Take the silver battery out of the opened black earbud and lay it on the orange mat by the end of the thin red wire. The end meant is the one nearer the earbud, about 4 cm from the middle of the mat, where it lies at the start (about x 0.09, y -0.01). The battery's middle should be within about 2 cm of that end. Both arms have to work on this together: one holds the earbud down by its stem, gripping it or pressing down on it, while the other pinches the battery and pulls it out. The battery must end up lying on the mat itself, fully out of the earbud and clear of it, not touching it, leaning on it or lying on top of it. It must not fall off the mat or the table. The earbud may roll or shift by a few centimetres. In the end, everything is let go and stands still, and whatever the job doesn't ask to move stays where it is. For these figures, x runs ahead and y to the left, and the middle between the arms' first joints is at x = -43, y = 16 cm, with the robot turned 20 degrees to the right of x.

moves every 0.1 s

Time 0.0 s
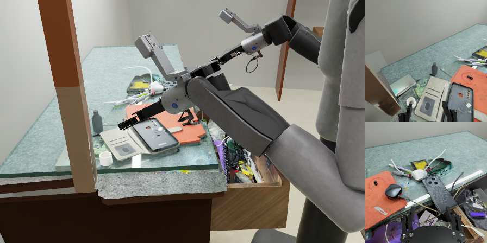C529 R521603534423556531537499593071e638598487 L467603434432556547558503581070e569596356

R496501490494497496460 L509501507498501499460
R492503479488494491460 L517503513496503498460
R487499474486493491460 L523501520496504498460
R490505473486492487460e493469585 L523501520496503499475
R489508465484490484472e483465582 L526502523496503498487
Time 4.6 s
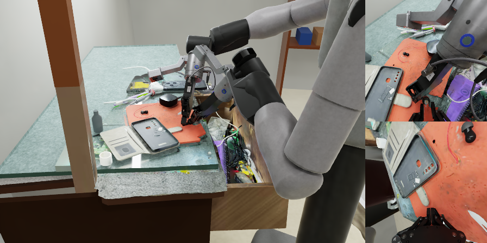C529 R499628471483574435517567572000e585558527 L508626475451578538574515565016e552596375

R500503503
R500503503
R501503503
R501503503
R501503503
R501503502
R501503502
R501503503 L499502501
R501503503 L498503502
R501503502 L497503501
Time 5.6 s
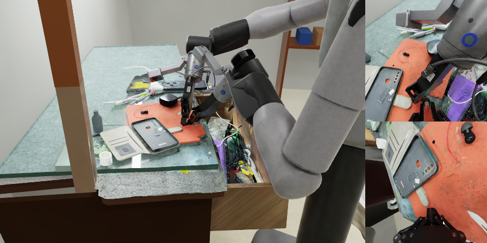C529 R499629471483574435517567572000e585558527 L507627476450578538574516565016e551596375

R501503502 L498502501
R501503503 L498502500
R501503503 L499502501
R501503502 L498502500
R501503502 L499502501
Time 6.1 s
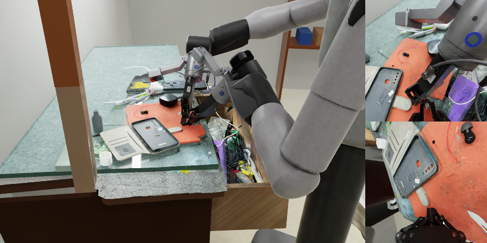C529 R498629471483574435517567572000e585558527 L506628476450578538574516565016e550596375

R501503503 L499502500e492497500
R501503502 L500500500
R501503502
R501503502
R501503502
R501503502 L500501500
R501503502 L499501501
R501503502
R501503502
R501503502
R501503502
R501503502
R501503502
R501503502
R501503502
R501503502 L500502500500500500495
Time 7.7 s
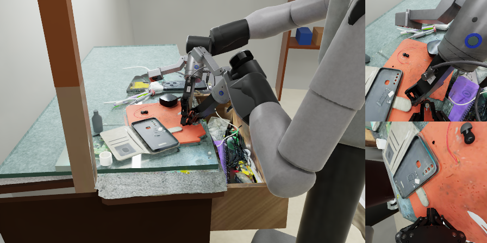C529 R498629471483574435517567572000e585558527 L506628476450578538574516565014e549595375

R501503502 L500502500500500500495
R501503502 L501502500500500500493
R501503502 L501501500500500499495
R501503502 L501501500500500499495
R501503502 L501501500500500500495
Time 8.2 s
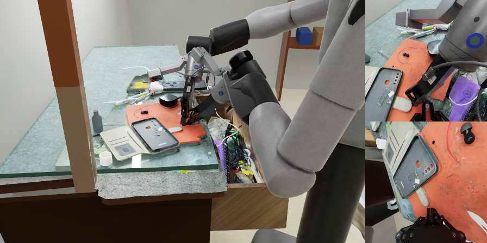C529 R498629471483574435517567572000e585558527 L506628476450578538574516565008e549595375

R501503502 L501501500500500500495
R501503502 L501501500500500500505
R501503502 L501500499
R501503502 L502498498
R501503502 L503496498
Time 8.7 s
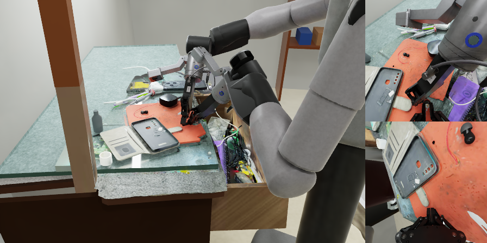C529 R498629471483574435517567572000e585558527 L506628476450578538574516565008e549595375

R501503502 L504495498
R501503502 L504492498
R501503502 L504490498
R501503502 L505489498e499500498
R501503502 L505489497e499499498
